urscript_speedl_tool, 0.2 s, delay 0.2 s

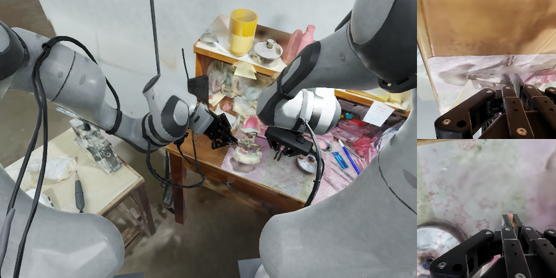R 274 708 476, -5 99 -9, -85 0 53, 6. L 126 699 524, 73 69 -1, 16 -16 98, 8. Camera 736, 5 80 60, 100 -6 0

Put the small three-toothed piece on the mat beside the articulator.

speedl(in_tool([-0.004, 0.003, -0.001, -0.02, -0.03, 0.00]), a=5) # right
rq_move(192) # right
speedl(in_tool([0.000, 0.000, 0.000, 0.00, 0.00, 0.00]), a=5) # left
rq_move(255) # left
